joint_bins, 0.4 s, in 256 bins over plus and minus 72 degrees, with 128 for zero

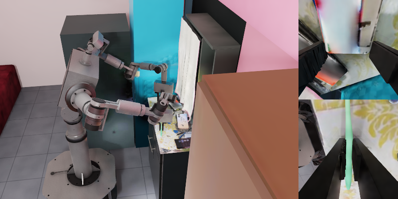R joints 2 77 22 -54 69 76 -19, 426 -39 17, 2 14 -99, 98 -18 0, 9. L joints 10 76 -57 -65 -43 103 68, 492 253 42, 0 -2 -100, -88 47 0, 69. Camera 138 -1490 1265, 11 82 -56, 99 -14 0

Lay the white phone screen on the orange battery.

128 128 128 128 128 128 128 0 130 128 129 130 129 125 130 196
